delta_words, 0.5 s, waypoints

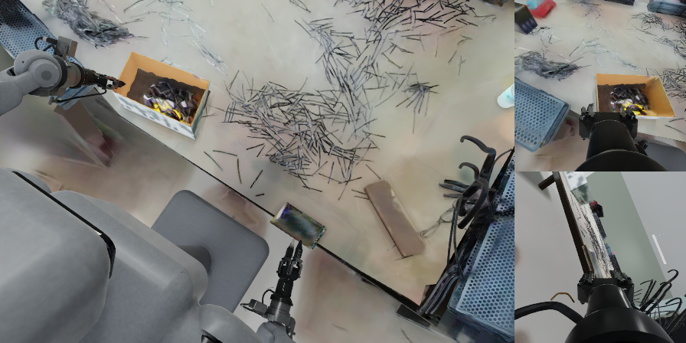R 127 1113 19, 30 16 94, 40 -92 2, 45. L -459 995 529, 23 90 38, 93 -8 -37, 61. Camera 1155, 0 97 22, 100 0 0

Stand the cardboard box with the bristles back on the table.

R left 6 down 16 near 20 tipaway 3 ccw 12 tipright 16 close 1 L left 14 down 8 away 18 tipnear 4 ccw 4 tipleft 3 close 1
